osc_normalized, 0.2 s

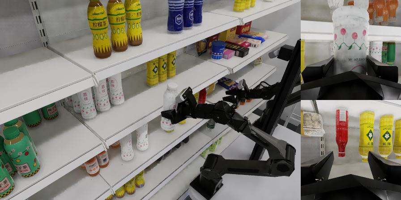R 242 -210 164, 87 31 -38, -34 94 0, 70. L 210 353 370, 90 24 -36, -26 97 1, 56. Camera -262 885 928, 60 -55 -58, -68 -74 0

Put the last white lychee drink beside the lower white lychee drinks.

[0.000, 0.000, 0.000, 0.000, 0.000, 0.000, -0.67, 0.008, -0.225, -0.293, -0.002, 0.025, -0.244, 0.09]
